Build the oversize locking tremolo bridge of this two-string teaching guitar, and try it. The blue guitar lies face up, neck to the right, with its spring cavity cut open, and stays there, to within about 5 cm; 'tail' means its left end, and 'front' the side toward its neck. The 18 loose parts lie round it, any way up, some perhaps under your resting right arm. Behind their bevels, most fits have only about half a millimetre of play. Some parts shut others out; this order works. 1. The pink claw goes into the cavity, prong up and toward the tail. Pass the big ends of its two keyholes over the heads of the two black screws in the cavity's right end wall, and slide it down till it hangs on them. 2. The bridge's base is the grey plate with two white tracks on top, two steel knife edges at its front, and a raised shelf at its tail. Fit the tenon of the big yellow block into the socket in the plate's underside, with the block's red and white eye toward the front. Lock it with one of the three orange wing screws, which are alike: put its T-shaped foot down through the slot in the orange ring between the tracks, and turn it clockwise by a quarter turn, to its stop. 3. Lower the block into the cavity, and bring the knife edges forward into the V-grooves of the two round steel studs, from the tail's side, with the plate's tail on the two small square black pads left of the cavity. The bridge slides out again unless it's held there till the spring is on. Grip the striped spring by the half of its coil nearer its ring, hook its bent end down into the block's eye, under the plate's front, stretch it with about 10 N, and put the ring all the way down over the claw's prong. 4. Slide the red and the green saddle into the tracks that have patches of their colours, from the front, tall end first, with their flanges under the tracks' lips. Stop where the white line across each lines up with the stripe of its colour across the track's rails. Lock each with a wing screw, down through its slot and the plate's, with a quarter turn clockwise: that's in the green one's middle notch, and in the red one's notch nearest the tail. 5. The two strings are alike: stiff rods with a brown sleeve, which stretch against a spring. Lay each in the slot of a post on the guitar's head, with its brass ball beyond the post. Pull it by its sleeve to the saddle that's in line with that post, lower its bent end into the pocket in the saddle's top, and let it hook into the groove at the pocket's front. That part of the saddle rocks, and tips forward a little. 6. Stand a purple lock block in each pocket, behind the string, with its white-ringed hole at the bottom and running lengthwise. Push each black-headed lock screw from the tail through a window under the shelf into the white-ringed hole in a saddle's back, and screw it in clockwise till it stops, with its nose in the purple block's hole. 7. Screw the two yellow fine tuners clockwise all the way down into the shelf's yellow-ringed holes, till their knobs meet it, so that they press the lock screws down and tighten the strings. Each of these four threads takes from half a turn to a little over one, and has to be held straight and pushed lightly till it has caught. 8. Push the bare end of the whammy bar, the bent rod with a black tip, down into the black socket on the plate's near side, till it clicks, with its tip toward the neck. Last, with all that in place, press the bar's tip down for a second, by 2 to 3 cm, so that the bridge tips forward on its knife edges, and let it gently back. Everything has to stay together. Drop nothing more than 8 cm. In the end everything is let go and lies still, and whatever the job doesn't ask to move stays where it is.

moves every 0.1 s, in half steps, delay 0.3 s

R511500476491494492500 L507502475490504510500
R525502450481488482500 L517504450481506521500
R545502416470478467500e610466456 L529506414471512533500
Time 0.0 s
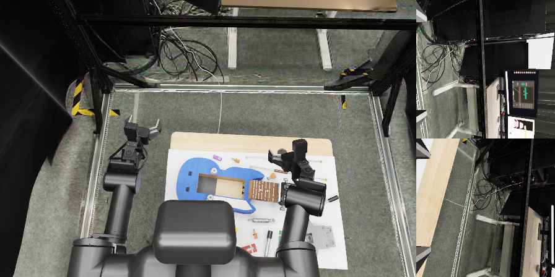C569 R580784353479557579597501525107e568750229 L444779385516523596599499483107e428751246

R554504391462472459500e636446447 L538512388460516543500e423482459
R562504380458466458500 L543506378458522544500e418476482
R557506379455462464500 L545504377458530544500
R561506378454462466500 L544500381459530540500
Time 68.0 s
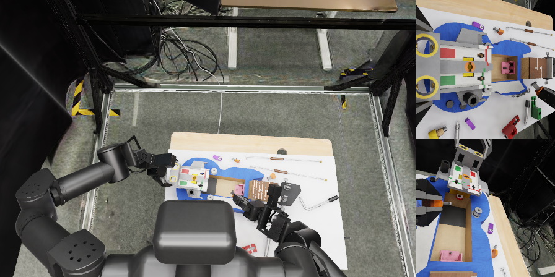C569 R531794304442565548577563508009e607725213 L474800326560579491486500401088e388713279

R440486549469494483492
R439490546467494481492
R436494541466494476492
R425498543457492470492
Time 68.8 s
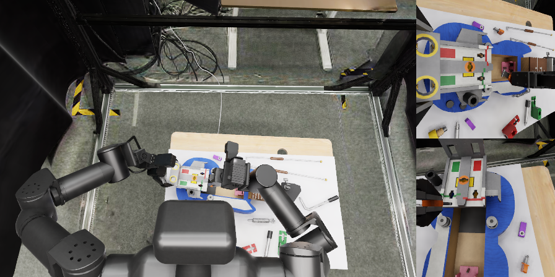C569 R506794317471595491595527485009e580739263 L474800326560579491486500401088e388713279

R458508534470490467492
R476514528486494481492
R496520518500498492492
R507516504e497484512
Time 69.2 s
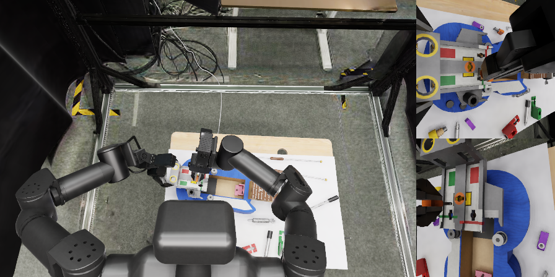C569 R493796322492592462599503485009e565727290 L474800326560579491486500401088e388713279

R500504498e504484511
R507498506
R503500503
hold
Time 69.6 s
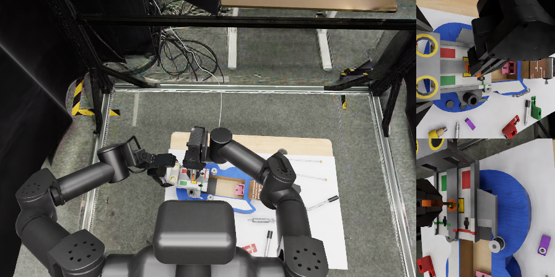C569 R492798323495592462599499486009e556722296 L474800326560579491486500401088e388713279

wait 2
R504500501502498500492
hold
Re507490506
R500506500e502488509
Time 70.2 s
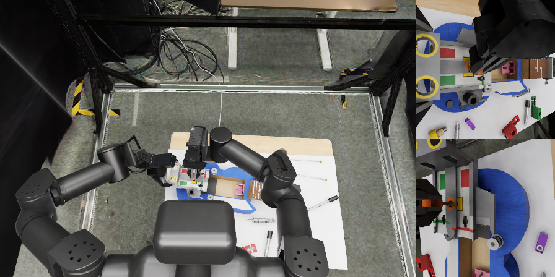C569 R493798324496593462599499487009e557721297 L474800326560579491486500401088e388713279

R503512503
R502512502
R500512500
R500514498
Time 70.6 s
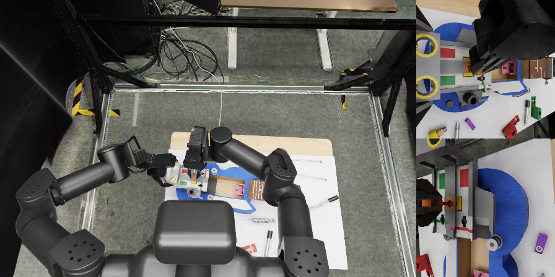C569 R493799324495593463599500487009e557720297 L474800326560579491486500401088e388713279

R500514498
R501516496e497494503
R500516498e495494503
R502512498
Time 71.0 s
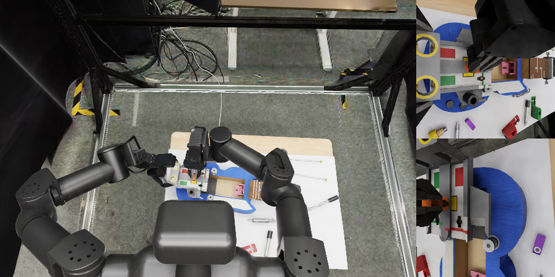C569 R493801324495593463599500487009e555719298 L474800326560579491486500401088e388713279

R502506498
hold
hold
hold
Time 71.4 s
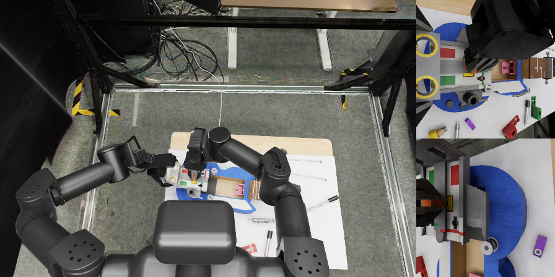C569 R493804324495593463599500487009e554719298 L474800326560579491486500401088e387713279

R500504498500500500505
R500504498
R503504497500504500500
R503504495500508500500
R503504495500512500500
R505504497500514500500
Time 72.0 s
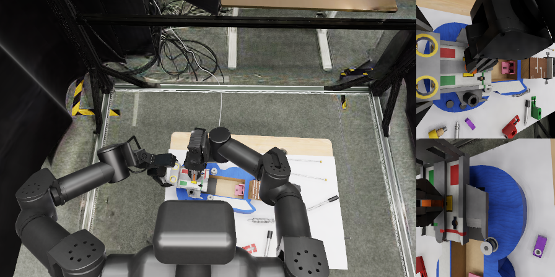C569 R493804324495593463599500486009e555719298 L474800326560579491486500401088e387713279

R505504497500512500500
R504504499498510500500
R506504501498508500500
R505504503500506500500
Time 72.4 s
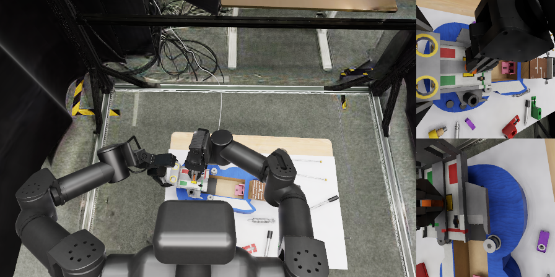C569 R493804324491593464597500477009e559720297 L474800326560579491486500401088e387713279

R505504503500512500500
R505504503500518498500
R506504501500528498500
R506504501500536500500
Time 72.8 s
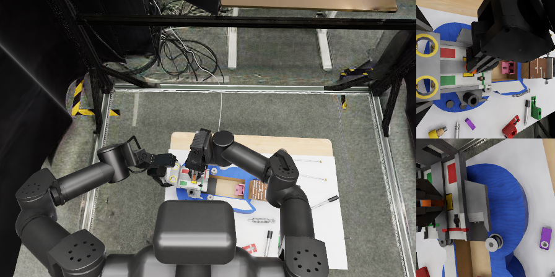C569 R493804324489593464596501473009e561721296 L474800326560579491486500401088e387713279

R504504499500546500500
R504504499500554498500
R503504497500564500500
R501504496500574500500
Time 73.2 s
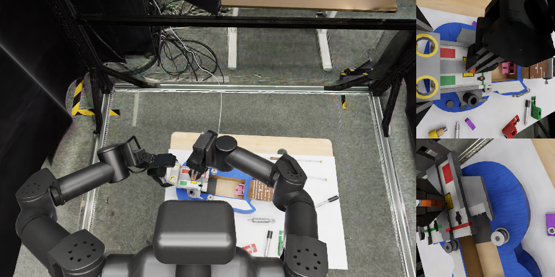C569 R493804324481593468585500448009e568724292 L474800326560579491486500401088e387713279

R501504496502582500500e519558430
R501504496502586500500e501564420
R499504494499582504500
R499504494500574502500
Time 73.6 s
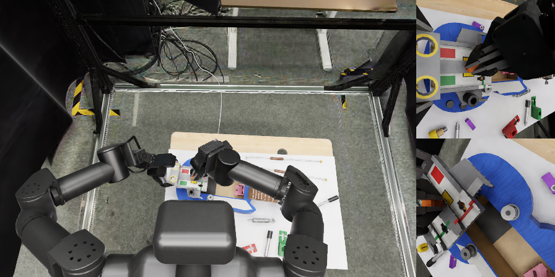C569 R493804324470593480554499416009e573730285 L474800326560579492486500401088e387713279

R499504494500558500500
R497504495500546502500
R499504496500534502500
R499504496500526500500
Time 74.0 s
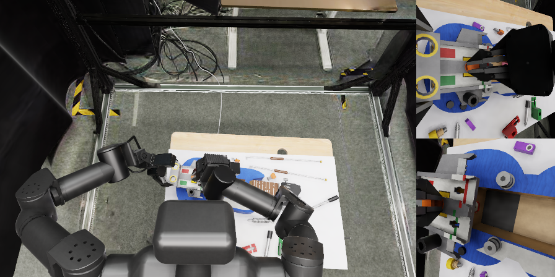C569 R493804324464593502496501400009e570741272 L474800327560579492486500401088e387713279

R500500500500500500500
R500500500500500500500
hold
hold
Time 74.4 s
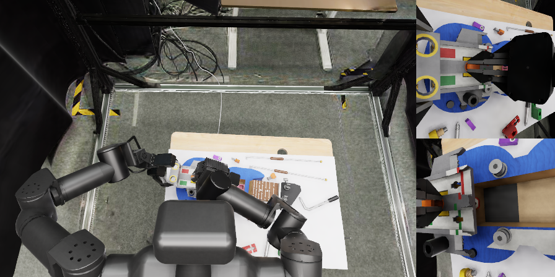C569 R493804324464593508481501402009e566744267 L474800327560579492486500401088e387713279

hold
R500500500500502500514
hold
hold
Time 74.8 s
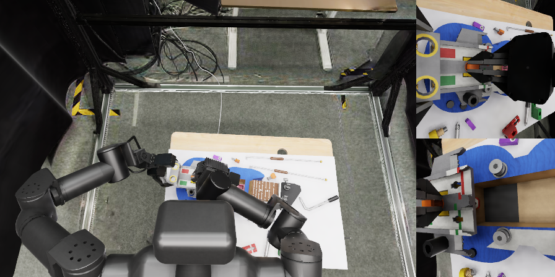C569 R493804324464593508479501402009e566744267 L474800326560579492486500401088e387713279

R498500500500500500492
R498500500500500500490
R500500500500500500493
hold
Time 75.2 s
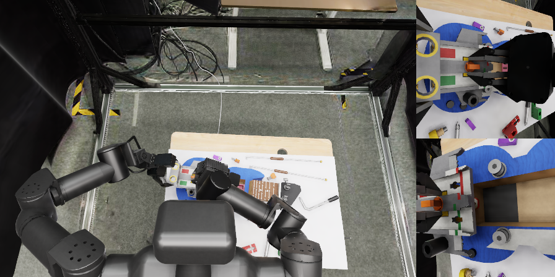C569 R493804324464593509479501402021e566744267 L474800326560579492486500401088e387713279

hold
hold
hold
hold
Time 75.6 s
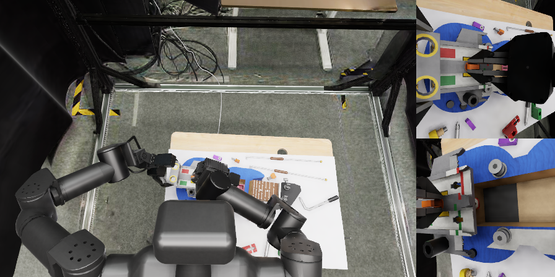C569 R493804324464593509478501402013e567744267 L474800326560579492486500401088e387713279

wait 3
R506482499
R513464497
R542462486502496498500
R569470474503494497500
R599496456501494494509
R609516442500494492509
R618528435498494491528e588490415
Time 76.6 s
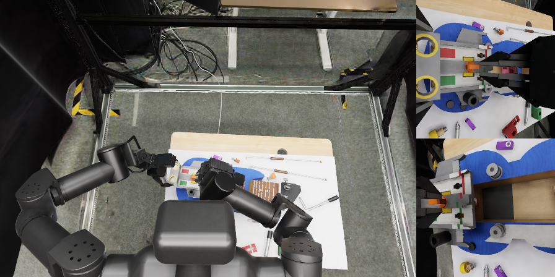C569 R501797321465593509480502402013e575742265 L474800326560579492486500401088e387713279

R616526437498492491524e583482407
R617532431496492491525
R617528433498492491513
R618526435498494491507
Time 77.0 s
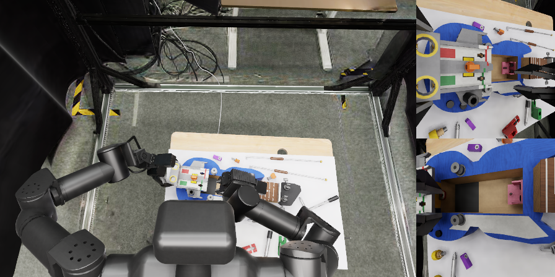C569 R524801309470595507486503401040e593738252 L474800326560579492486500401088e387713279

R619526433498494491500
R614540436498494491500
R610554438498492491500e545442442
R602574442496494491500e527460453
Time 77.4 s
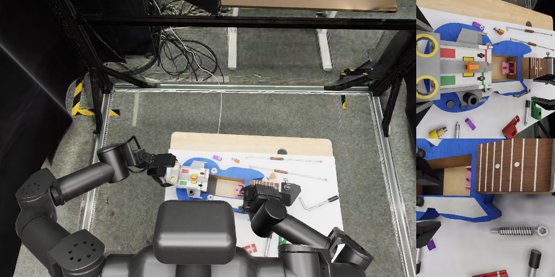C569 R544806299474596506491503400052e607730239 L474800326560579492486500401088e387713279

R596588443495496493500
R573572454495496495500
R556554467497498493500
R526526485 L511492498
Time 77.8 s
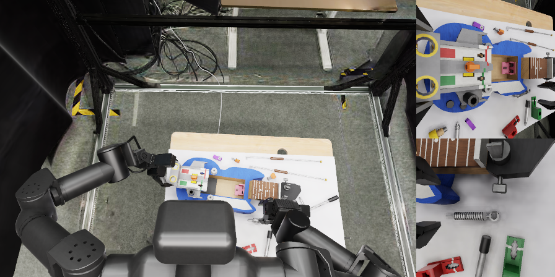C569 R567820287479598504497504400052e616719228 L474800326560579492486500401088e387713279

R508508490 L523484497
L538486496
Re494506490 L549490500
Re494506490 L534506503509502498490
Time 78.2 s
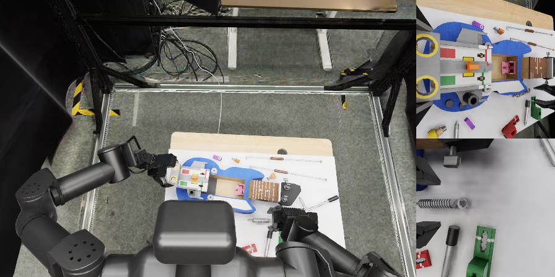C569 R574827283482598503497503400052e617717226 L475800325560580491486499401088e388713279

R497502497 L515520505513502497490
L500530502513500499490
L496530499513500499490
L500514502509500498490
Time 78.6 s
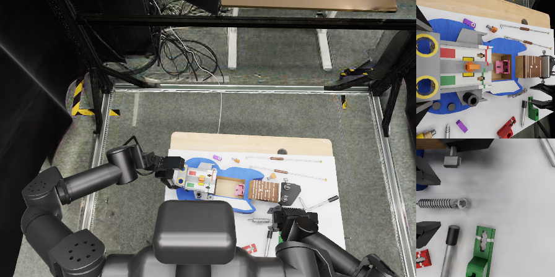C569 R574827283482598503498503400052e617718225 L481801324560580493486502401088e390715281

hold
L502494509
L502494511
L502494509
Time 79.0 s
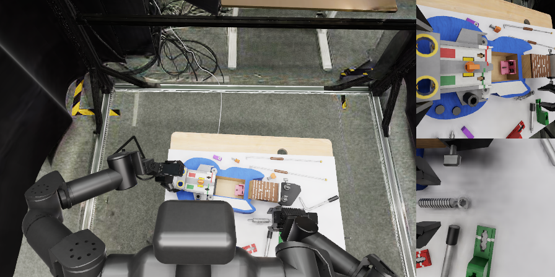C569 R574827283482598503498503400052e616718225 L481806323560580498485508401088e390717279

L500494508
L501494506
L503494507
L503494507
L501494506
L501494506
L501494506
L500494508
L500494508
L501494506
L501496506
L501496506
L501496506
L501496506
L501496506
L501496504
L501498504
L499498504
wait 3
L499500504
L499506504
L500510502
L502510498
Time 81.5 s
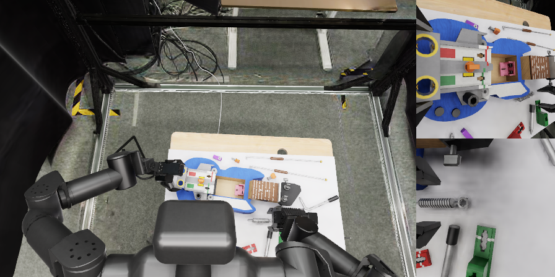C569 R574827283482598503498503400052e616718225 L481806324561579499486509401088e390717279

L501512494
L501514494
L500514490
L499510487
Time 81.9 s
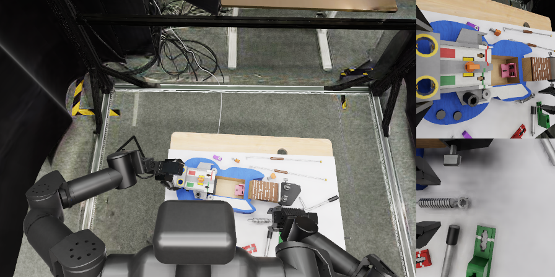C569 R574827283482598503498503400052e616718225 L481807325561579499486510402088e391717279

L497512487496500501490
L496514491494500501490
L499514496492500500490
L505512497490500500490
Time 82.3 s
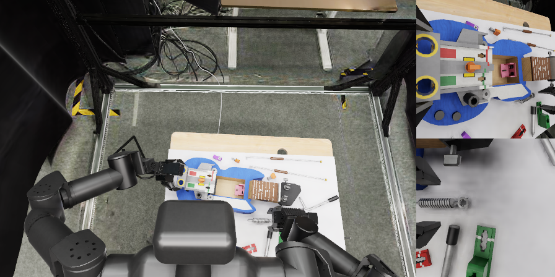C569 R574827283482598503498503400052e616718225 L481808325561579499486510401088e392718279

L504512501489500502490
L505510505489502502490
L503506503494500501490
hold
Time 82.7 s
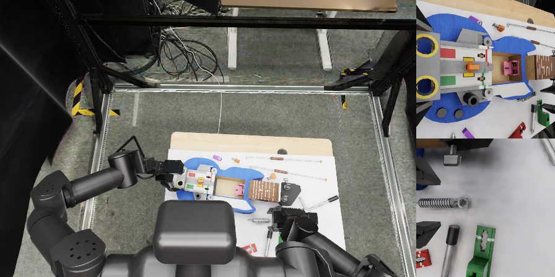C569 R574827283482598503498503400052e616718225 L480811325560579494486503401088e393719280

hold
hold
hold
L505500497
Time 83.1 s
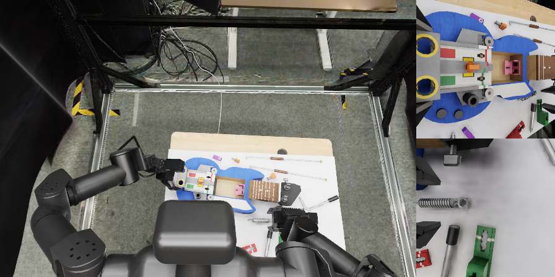C569 R574827283482598503498503400052e616718225 L481811325560579492486501401088e395719281

L509500498
L513500497
L513500497
L513502497
L513502497
L509500498
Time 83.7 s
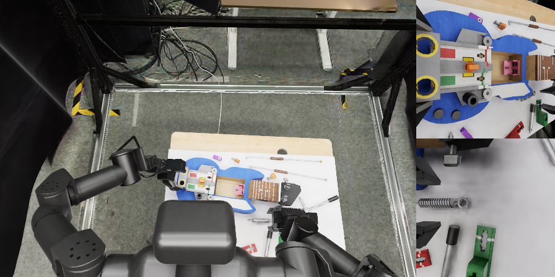C569 R574827283482598503498503400052e616718225 L482811325560580492486501401088e396720282

L507500497
L507500497
L505502497
L504502499
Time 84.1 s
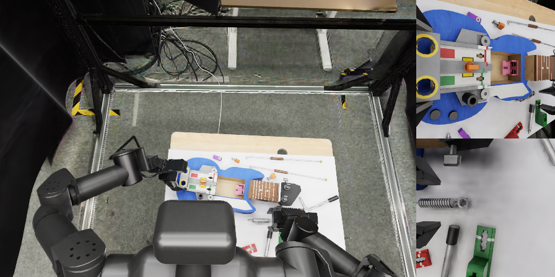C569 R574827283482598503498503400052e616719225 L483812325560580492486500401088e396720282

L506500499
L505500497
L505500497
R498514502498500502491 L505500497
R495526503496498501491 L504502499
R492532507496498501483 L504502499
R492530507498500502488 L505500497
R495526505498500500493 L505500497
R497520505 L505500497
R495516505 L504502499
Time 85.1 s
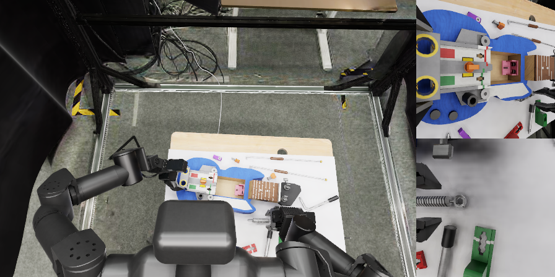C569 R573833283481598499498499400035e614722226 L483812325560580492486500401088e396720282

R497514503 L504502499
R495512503 L505500497
R497512505 L505500497
R495514505 L504500499
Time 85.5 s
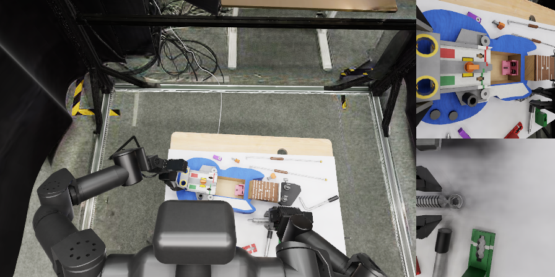C569 R572837283481598499499498400034e611725227 L483812325560580492486500401088e396720282

R497508503 L504502499
R499502504500500500466 L505502497
R501500504500500500466 L505500497
R499500504500500500478 L504500499
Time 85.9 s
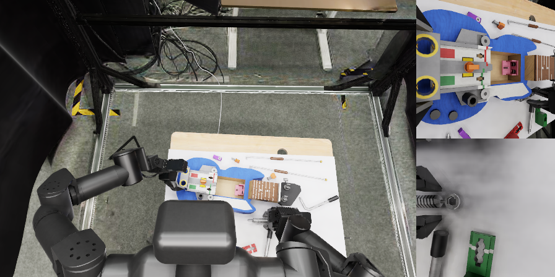C569 R571839283481598499499498400034e610727227 L483812325560580492486500401088e396720282

R500500502500500500483 L504500499
R500500502500500500483 L505500497
R500500502500500500483 L505500497
L504502499
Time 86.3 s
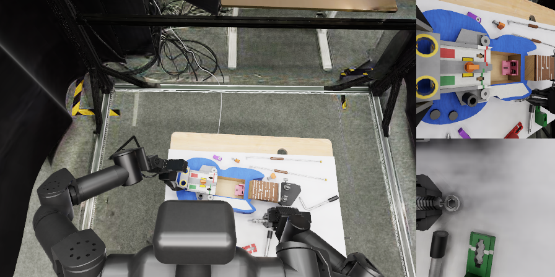C569 R572839283481598498499498400018e610726228 L483812325560580492486500401088e396720282

L504502499
L504500499
L505500497
L505500497
L504500499
L504502499
L504502499
R500482500 L504500499
R500464500 L505500497
R494430509 L505500497
R484406515500502498490 L504500499
R468400534501502494490 L504502499
R456406542500502492490 L504500499
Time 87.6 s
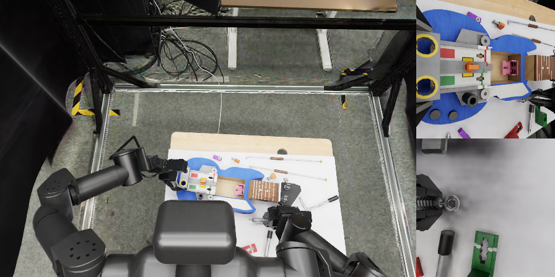C569 R571834284481598498498498400018e611725228 L483812325560580492486500401088e396720282

R437416564504504493490e470540534 L504500499
R427424572504506493490e456554554 L504500499
R413452580504508493490 L504500499
R413478592504506491490 L504500499
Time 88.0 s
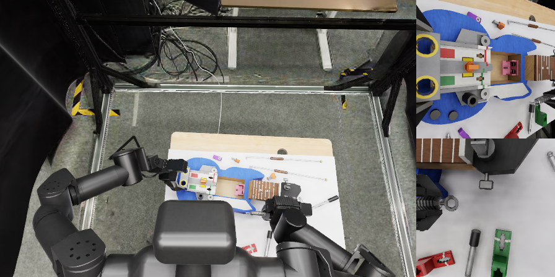C569 R564813292489599498495497400018e611726233 L483812325560580492486500401088e396720282

R414514586502504490490 L504500499
R423538584504506491490 L504500499
R440542561502506492490 L504500499
R458534544501504494490e449508559 L504500499
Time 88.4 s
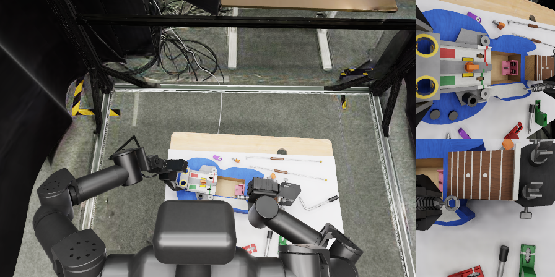C569 R550808305495600499489498401018e599736246 L483812325560580492486500401088e396720282

R481518522e479496539 L504500499
R497500514 L504500499
L504500499
L504500499
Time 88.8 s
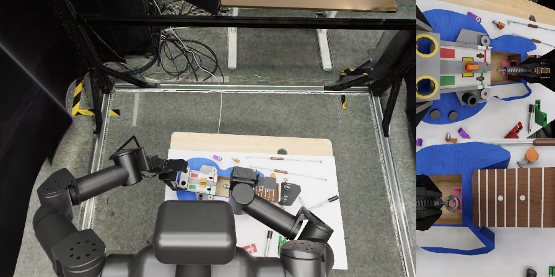C569 R539816316500600500486500401018e585741258 L483812325560580492486500401088e396720282

L504500499
L504500499
L504500499
L504500499
R498520500 L504500499
R498540500 L504500499
R489546496496500499490 L504500499
R480540498 L504500499
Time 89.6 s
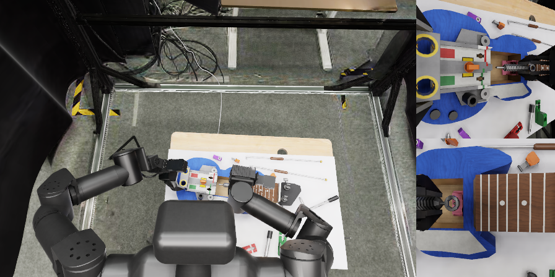C569 R539817318500600501486501401018e584741260 L483812325560580492486500401088e396720282

R469526502 L504500499
R467516503 L504500499
R469510503 L504500499
R483506503 L504500499
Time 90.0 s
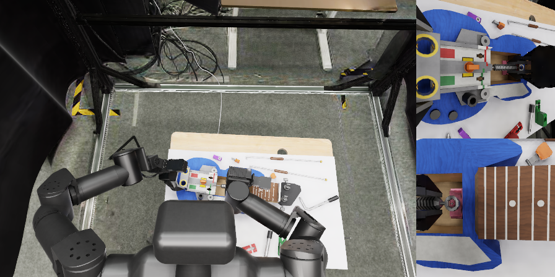C569 R535825317500600499486499401018e579743260 L483812325560580492486500401088e396720282

R487504503 L504500499
R487506503e494498511 L504500499
R485506503e493498513 L504500499
R489504504 L504500499
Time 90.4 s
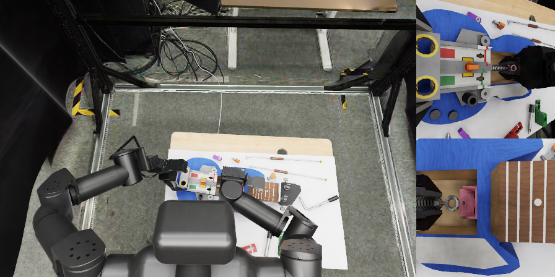C569 R531827318500600499486499401018e574744261 L483812325560580492486500401088e396720282

R487504501 L504500499
R485506501 L504500499
R489504502 L504500499
R494502501 L504500499
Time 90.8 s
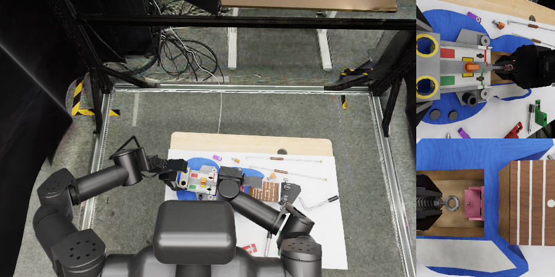C569 R528828318500600499486499401018e573744263 L483812325560580492486500401088e396720282

L504500499
L504500499
L504500499
L504500499
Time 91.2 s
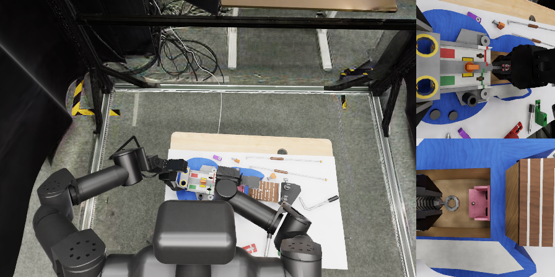C569 R526829318500600499486499401018e571744263 L483812325560580492486500401088e396720282

L504500499
L504500499
L504500499
R500504500 L504500499
R498508500500498502490 L504500499
R498512500 L504500499
R500514498 L504500499
R503514497 L504500499
R503514495 L504500499
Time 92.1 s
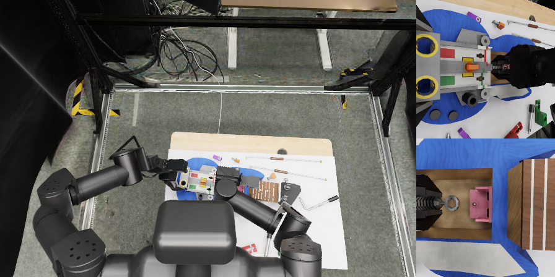C569 R526830319500600499487499401018e570745263 L483812325560580492486500401088e396720282

R509512496 L504500499
R511510494 L504500499
R519506496 L504500499
R524504493 L504500499
